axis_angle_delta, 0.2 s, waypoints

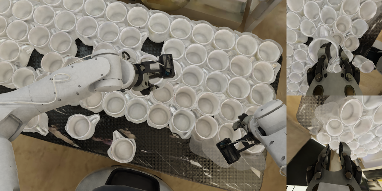R 384 -284 206, 0 0 -100, 69 73 0, 30. L 465 28 202, 22 -51 -83, -93 -38 -1, 19. Camera 236 8 1144, 18 5 -98, 26 -97 0

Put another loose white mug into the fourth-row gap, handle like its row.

right position: -0.1 0.0 0.0; rotation: 0.71 -0.65 0.27 0.5; gripper: 3.1
left position: 5.0 1.2 0.4; rotation: -0.35 -0.13 0.93 4.2; gripper: 1.2
